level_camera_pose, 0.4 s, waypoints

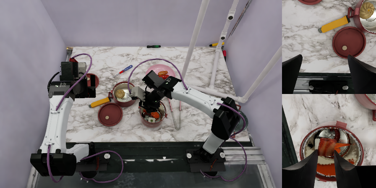R 50 842 386, -48 88 -4, 6 8 100, 31. L -265 747 424, -2 82 57, 100 0 3, 86. Camera 972, 1 87 49, 100 -1 0
R513710347452588496506508600031 L434687356498582557600500503086

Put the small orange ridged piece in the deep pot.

R511709347449586495502508600024 L434687356498583556600500503086
